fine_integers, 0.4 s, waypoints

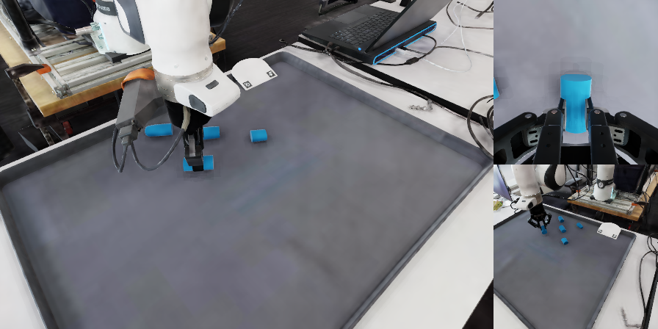R 530 -129 33, -2 1 -100, 82 -57 -2, 21. Camera 926 -347 478, -53 46 -71, 65 76 1
53039,-12861,3264,-27668,-14440,207,2101

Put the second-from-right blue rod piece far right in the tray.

53241,-12857,2099,-27783,-14663,11,22
